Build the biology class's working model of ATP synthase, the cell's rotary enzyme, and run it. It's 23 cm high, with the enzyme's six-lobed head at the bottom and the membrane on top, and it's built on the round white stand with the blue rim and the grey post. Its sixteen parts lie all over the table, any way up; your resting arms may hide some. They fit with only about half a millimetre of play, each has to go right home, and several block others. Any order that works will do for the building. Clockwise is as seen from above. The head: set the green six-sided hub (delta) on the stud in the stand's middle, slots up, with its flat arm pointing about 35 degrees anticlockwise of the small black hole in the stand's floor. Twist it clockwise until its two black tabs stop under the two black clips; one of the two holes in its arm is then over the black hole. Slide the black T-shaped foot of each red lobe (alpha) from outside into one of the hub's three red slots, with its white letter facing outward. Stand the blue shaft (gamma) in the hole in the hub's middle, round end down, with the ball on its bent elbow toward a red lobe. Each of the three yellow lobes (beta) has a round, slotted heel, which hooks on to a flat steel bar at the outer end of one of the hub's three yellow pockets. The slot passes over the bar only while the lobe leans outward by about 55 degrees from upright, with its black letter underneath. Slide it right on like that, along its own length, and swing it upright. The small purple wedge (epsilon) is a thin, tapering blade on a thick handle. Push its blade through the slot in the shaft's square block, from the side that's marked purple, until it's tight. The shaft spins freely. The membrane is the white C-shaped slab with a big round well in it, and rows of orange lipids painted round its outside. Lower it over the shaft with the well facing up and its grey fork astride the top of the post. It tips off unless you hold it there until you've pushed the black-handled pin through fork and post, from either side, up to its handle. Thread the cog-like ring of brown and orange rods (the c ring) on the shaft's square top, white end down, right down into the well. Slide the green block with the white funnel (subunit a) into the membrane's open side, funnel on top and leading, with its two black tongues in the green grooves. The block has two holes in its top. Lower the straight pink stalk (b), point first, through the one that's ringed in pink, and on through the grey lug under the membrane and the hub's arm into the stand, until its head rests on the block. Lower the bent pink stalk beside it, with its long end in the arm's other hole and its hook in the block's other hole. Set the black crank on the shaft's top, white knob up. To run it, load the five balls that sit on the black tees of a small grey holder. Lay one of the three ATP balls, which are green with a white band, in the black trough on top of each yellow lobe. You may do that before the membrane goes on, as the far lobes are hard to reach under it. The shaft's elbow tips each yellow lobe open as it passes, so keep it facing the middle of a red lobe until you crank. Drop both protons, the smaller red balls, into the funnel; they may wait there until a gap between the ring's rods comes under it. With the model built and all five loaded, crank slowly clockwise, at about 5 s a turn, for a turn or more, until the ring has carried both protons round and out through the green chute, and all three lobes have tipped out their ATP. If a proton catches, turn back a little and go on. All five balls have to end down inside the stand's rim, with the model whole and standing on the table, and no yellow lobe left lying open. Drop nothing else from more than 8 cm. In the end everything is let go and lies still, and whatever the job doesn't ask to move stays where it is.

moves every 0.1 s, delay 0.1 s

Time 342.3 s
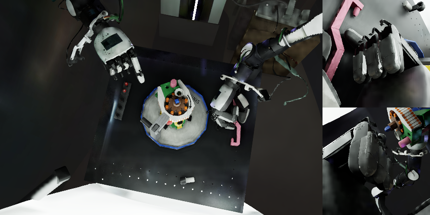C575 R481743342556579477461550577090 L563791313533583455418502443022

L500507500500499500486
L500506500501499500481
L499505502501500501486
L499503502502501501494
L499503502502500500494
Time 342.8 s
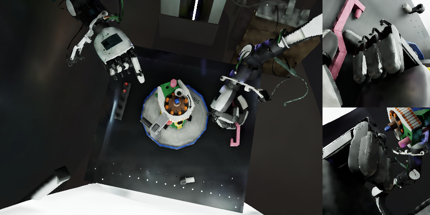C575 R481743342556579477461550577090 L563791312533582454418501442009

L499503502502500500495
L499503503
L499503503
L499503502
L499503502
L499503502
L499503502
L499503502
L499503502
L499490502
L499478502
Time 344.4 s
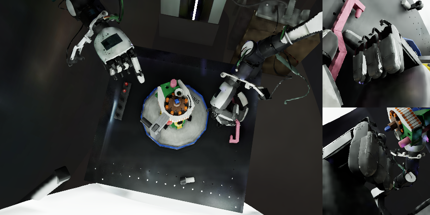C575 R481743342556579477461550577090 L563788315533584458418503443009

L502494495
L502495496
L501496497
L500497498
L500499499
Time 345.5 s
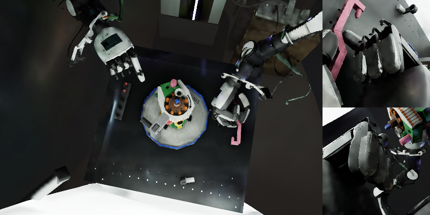C575 R482742343562576481464549579074 L563785312535580451417502444009

R511513507525498473465 L487487511481516484495
R512515507526498471477 L484478515478517481495
R513516506526498471489 L485472516476516479495
R512515506522498477500 L483462517476515478495
R511514505516498483500 L481456518477515478495
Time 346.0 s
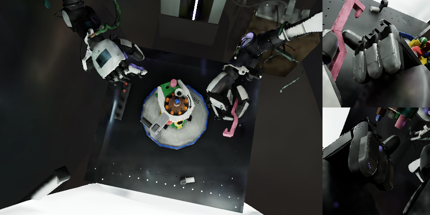C575 R488747347592537510481523596033 L557770317537533414407518467009

R507509502508499491500 L474456524479516482495
R503505500503499497500 L472458527480517485495
L469468534482517488495
L468474538483517490495
L466482542483516491495
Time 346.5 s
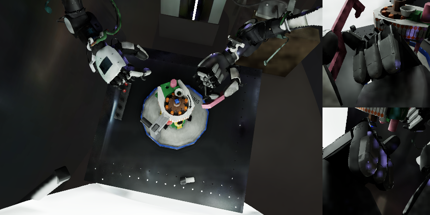C575 R490749348595529513481517597033 L544752329516493402407533483009

L464486545482515492495
L461496545480512489495
L459504544479509487495
L455518534482504482495
L453529525483500478495
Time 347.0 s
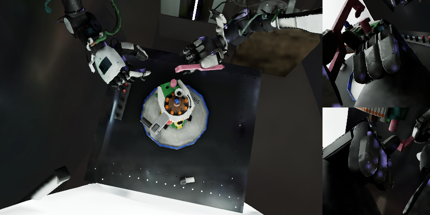C575 R489750348595529513481517597033 L527746349489454412414549484009

L460528515490499482495
L467521510495500488495
L481511506499500495495
L492503503
L497501502
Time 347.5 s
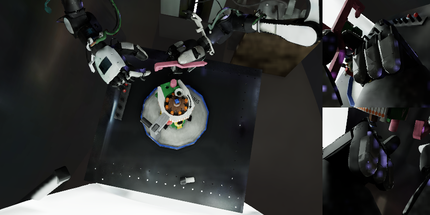C575 R489749348595529513481517597033 L513756354477445420429566475009

hold
hold
hold
hold
hold
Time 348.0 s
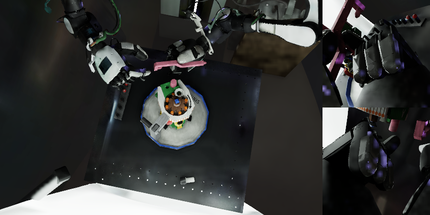C575 R489749348595529513481517597033 L513756354478445419429566475009

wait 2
R508503501
R514505501
R514504502
R514503503500500499500
R512503502
R512503502
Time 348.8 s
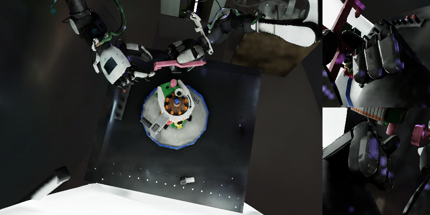C575 R493751348595530512482518597033 L512756354478445419429566475009

R510503503
R509503502
R509503502
R508502502
R507501502
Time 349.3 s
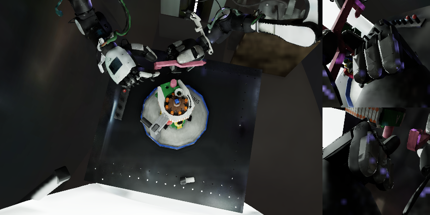C575 R497752348595530512482518597033 L512756354478445419429566475009

R506501501
R504501501500500500469
R503501501500500500469
R502500501500500500481
R501500500500500500492
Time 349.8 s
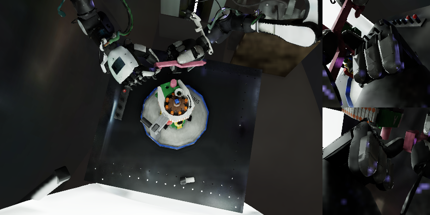C575 R498753349595530512482518597011 L513756354478445419429565475009

R501500501500500500492
R501500501500500500492
hold
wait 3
L500500500500500500525
L500500500500500500525
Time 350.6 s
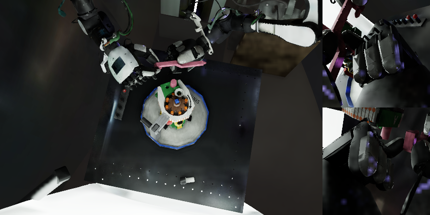C575 R498753349595530512482518597011 L513756354478445419429565475009

L500500500500500500519
L501500500500500500511
L501500500500500500508
L501500499500500500506
L500500499500500500505
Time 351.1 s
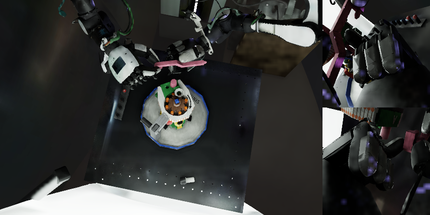C575 R498752349595530512482518597011 L512756354478445419428565475023

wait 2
L501503504
L502506508
L502505507
L502506507
L501504506
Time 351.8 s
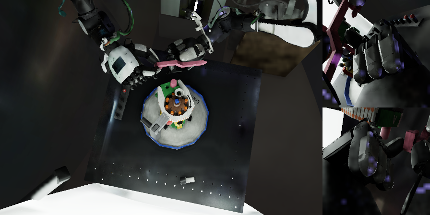C575 R499752349595530512482518597011 L513757356478445420428565475024

L501505507
L501506507
L502506508
L502506507
L501504505
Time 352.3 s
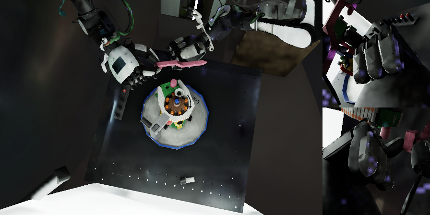C575 R499752349595530512482518597011 L514759359478445419428565475024

L500502502
hold
hold
hold
L496499503506503500540
L492498505511506501540
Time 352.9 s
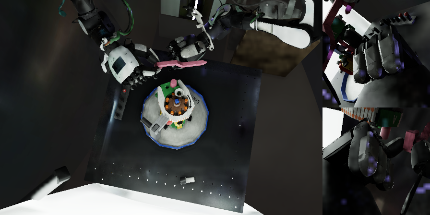C575 R499752349595530512482518597011 L514760359478446419428566476028

R491498498495495504492 L487496508519511502540
R482495497490489507492 L484493508524514503540
R471491492481483513492 L487492507521513502538
R464489489475479517492 L491492504515510501528
R468488489471477518492 L497495500507505500518
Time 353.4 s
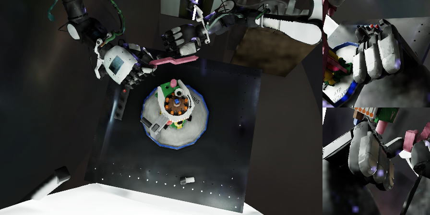C575 R491751349584547526457531584011 L507759364462476411425565514082

R474488489471476518492 L500497498501502499511
R485488492472475518492 L501498498500500500507
R493489493472474517492 L500499499500500500506
R501489494472474517492 L500499499500500500505
R506491495473474517492
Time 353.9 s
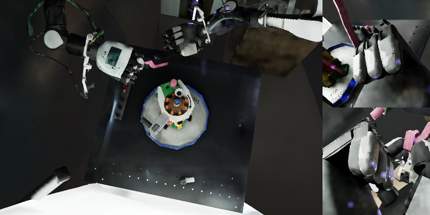C575 R483747347555579526420541544011 L507759364461478411426565517089

R513492496473473517492
R518493497473473517492
R522495498475474516492
R524496500477475515492
R524498500480478513492
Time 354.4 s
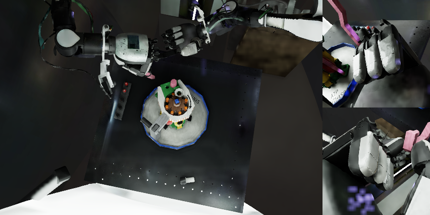C575 R488746345520598503403521491011 L507758364460477411426565517089

R522499500482480511492
R525502500488486508492
R528505499493492505492
R526505498497496502492
R521505499
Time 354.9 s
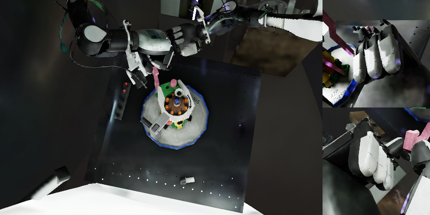C575 R498746344508599485406502467011 L507758364460478411426565517089

R512504500
R505502500
hold
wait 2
R501501497
R502502495500501500492
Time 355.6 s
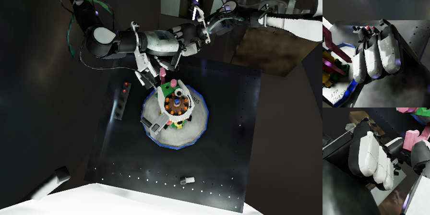C575 R502747344507599484406502465011 L507758364460478411426565517089

R503502494
R503502493
R502502492
R502501492
R503501493
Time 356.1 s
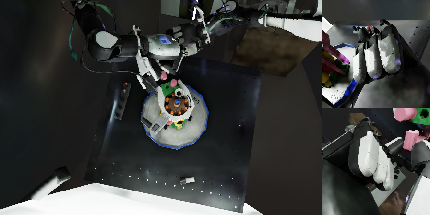C575 R503748341507599484406501466011 L507758364460478411426565517089

R504501493
R503501493
R503500493
R503500493
R503500495
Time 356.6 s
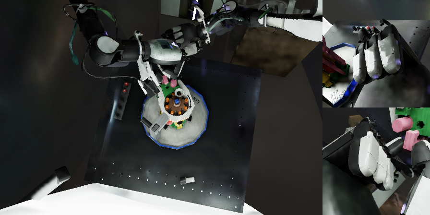C575 R504749338507598484406501466011 L507758364460478411426565517089

R502501496
R502501497
R501501498
hold
hold
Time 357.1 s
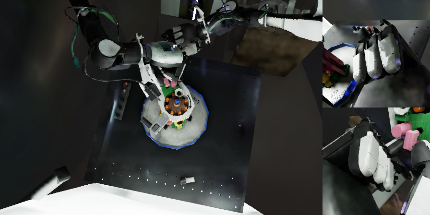C575 R505749336507599484406501466011 L507758364460478411426565517089

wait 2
R500500498500500499492
R500502498
R500504499
R500505500
R499505500
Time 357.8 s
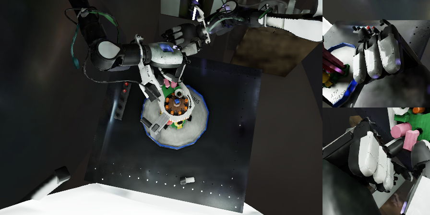C575 R505750336508598484406502466011 L507758364460478411426565517089

R500504500
R500504500
R500504500
R500504500
R500503500
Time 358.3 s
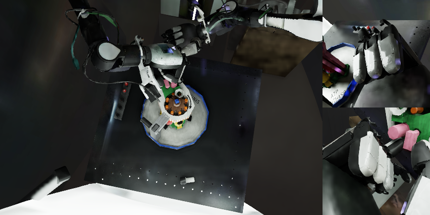C575 R505752336508598484406502466011 L507758364460478411426565517089

R500500500
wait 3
R500501500500500500514
R500501500500500500511
R500500500500500500508
R500500500500500500505
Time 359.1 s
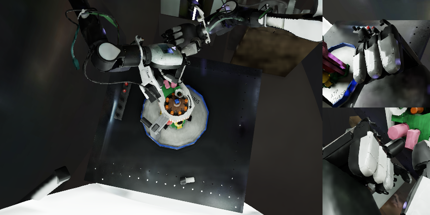C575 R505752336508598484406502466013 L507758364460478411426565517089

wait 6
R499497501
R499493501
R499488502
R499483502
R499479503502503496515
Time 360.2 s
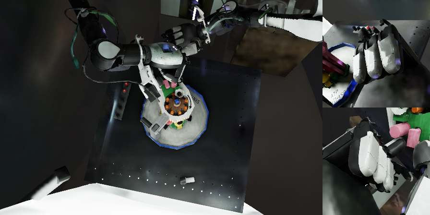C575 R505749336508599485406502466014 L507758364460478411426565517089

R500477502505506493515
R499478497512513486512
R499479492518519481508
R494483484523524479506 L502490493502497506460
R490487481525525480505 L504481485505494512460
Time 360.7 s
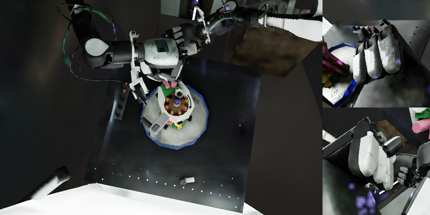C575 R506738336527596501405527487023 L507758363461478410425564517086

R486491476526525480505 L509468471509490521460
R483494473526525480505 L513461460514487528472
R477499469526525481505 L515462453516486531483
R474503468527525481500 L516466450518487531494
R469509466526525482500 L516474449520488531500
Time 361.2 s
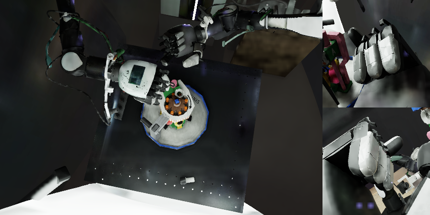C575 R499734324563574522425551542024 L512744348485495401403522513037

R467514465526525483500 L516477448520488531500
R471515471521520487500 L515483448520489530500
R475515477515516491500 L514486448521490530500
R488509489508508495500 L514490449522489530500
R497504496503502499500 L515493449522489531500
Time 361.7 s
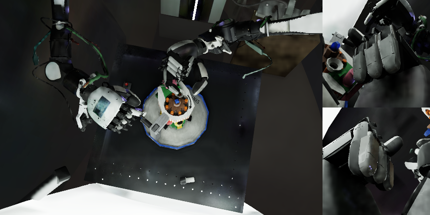C575 R486739311585550518458544579024 L518738324496534406406467492037

L514496451521489531500
R502499500 L514498452521488530500
L513501454521488530500
L512503456520488531500
L511509458520487531500
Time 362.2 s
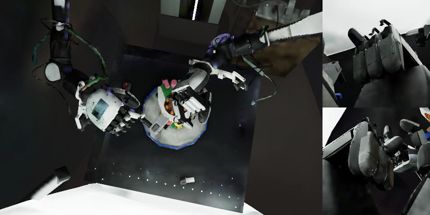C575 R486740311585549518458543580024 L525739300481568429443433452037

L510513460521486530500
L508519462522486530500
L507524464522486530500
L506535466523486529500
L504544467524487529500
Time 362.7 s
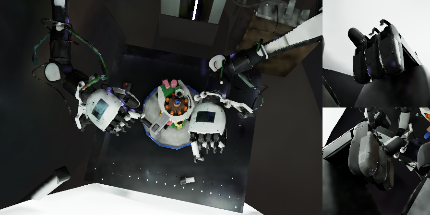C575 R486740311585549518458543580024 L529749284458575450490441420037

L500554470523490526500
L497559472521494523500
L491559476521500523500
L487555478520505525500
L489536483516505520500
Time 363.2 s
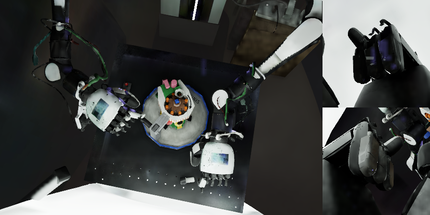C575 R486740311585549518458543580024 L526772271426561472519480404037

L494523488512504513500
L497510494506502507500
L497506499502502501500
L498503500
L497502502
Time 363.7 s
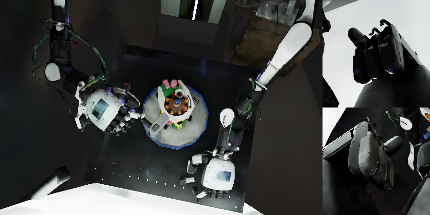C575 R486740311585549518458543580024 L524779266415551484517496402037

L498502502
L499502501
hold
hold
hold
hold
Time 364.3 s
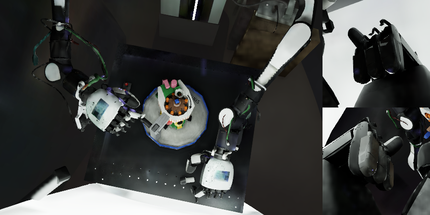C575 R486740311585549518458543580024 L524780267415551484516497401037

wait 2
L494504499
L490507498
L489507500
L489508501501502499500
L490507500
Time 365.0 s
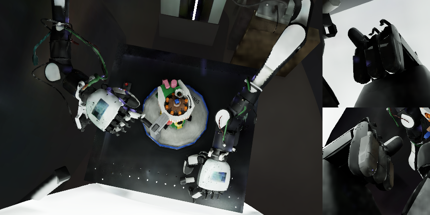C575 R486740311585549518458543580024 L521782266415551484516497401037

L492506499
L493505500
L493505500
L493505500
L495504500
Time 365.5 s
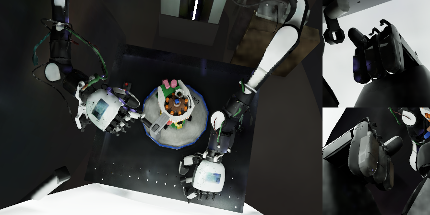C575 R486740311585549518458543580024 L518784266415551485515497401037

L496503500
L497502500
L498501500500500499486
L499501500500500499486
L499500500500500500490
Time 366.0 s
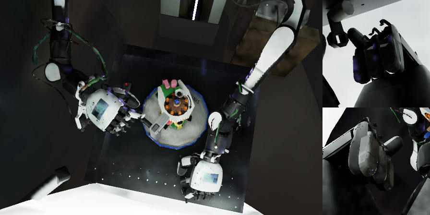C575 R486740311585549518458543580024 L517785266416552486515497401030

hold
hold
hold
hold
L500499500500500500477
L500499500500500500477
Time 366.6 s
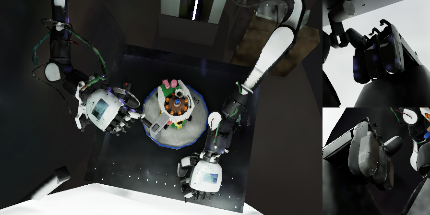C575 R486740311585549518458543580024 L517785266416552486515497401022

L500499500500500500483
L500500500500500500483
L501500500500500500483
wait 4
L499490500
L499480500
L500472499
L501468497
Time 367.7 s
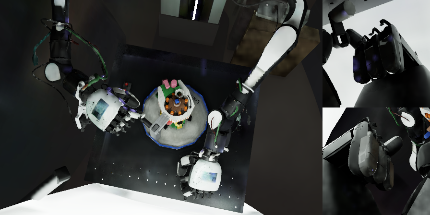C575 R486740311585549518458543580024 L515781267416553487514498401020

L504479496
L503489497
L503497499
hold
hold
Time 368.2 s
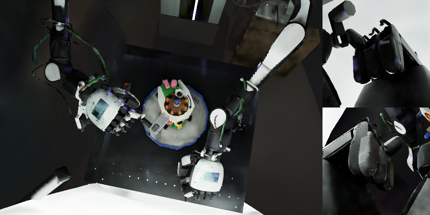C575 R486740311585549518458543580024 L516776266416552486514497401020

L502500499
L502500499
hold
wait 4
L496489505499504497490
L492478511497507495490
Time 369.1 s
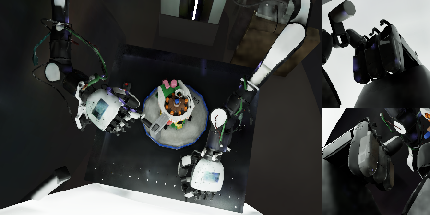C575 R486740311585549518458543580024 L516776266417553487514497401020

L489458522493512491490
L488444531490517486490
L491440541488520482490
L495441546486522480490
L499451550484523477490
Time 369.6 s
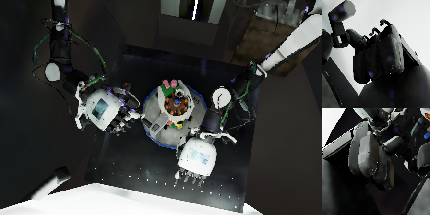C575 R486740311585549518458543580024 L513757279433574496485481403020

L501457551482523475490
L501467549481523474490
L500473547481523474490
L499482543481523473490
L497486541481523473490
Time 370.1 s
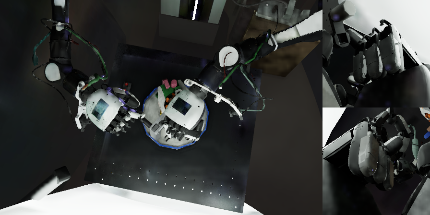C575 R486740311585549518458543580024 L515741300474596485437472427020

L494492538482523474490
L492497537482523474490
L490503532485522477490
L489507529488520480490
L491509522492515486490
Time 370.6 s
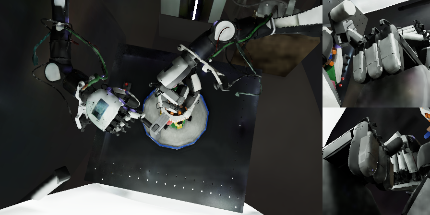C575 R486740311585549518458543580024 L513738315507590457407490464020

L492507516495510490490
L495504509497505495490
L496502506
L497501503
L497501502
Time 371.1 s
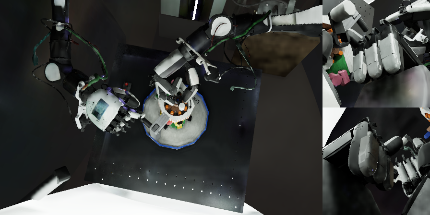C575 R486740311585549518458543580024 L512740320513586450403500475020

L498500502
L498500502
L498500501
hold
hold
hold
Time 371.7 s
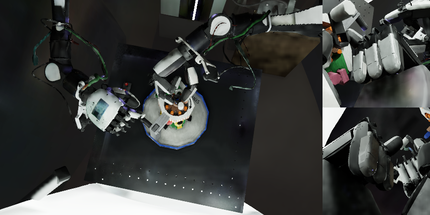C575 R486740311585549518458543580024 L511741320512586450403500476020

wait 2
L500502500
L500504500
L500506500
L500507500
L500506500
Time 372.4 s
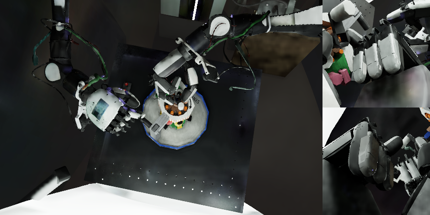C575 R486740311585549518458543580024 L511742320512585450403500476020

L500506501
L500506500
L500506500
L500506500
L500506500
